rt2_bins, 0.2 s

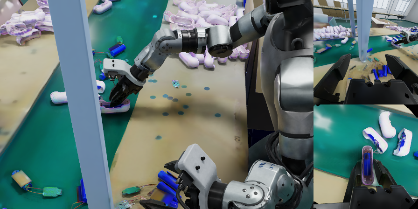R 418 -110 26, 62 19 -76, 28 -96 0, 25. L 218 289 168, 90 -33 -27, -32 -94 9, 82. Camera 127 783 721, 15 -78 -60, -98 -19 0

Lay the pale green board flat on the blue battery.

0 125 127 134 126 122 118 143 128 128 128 128 128 128 0
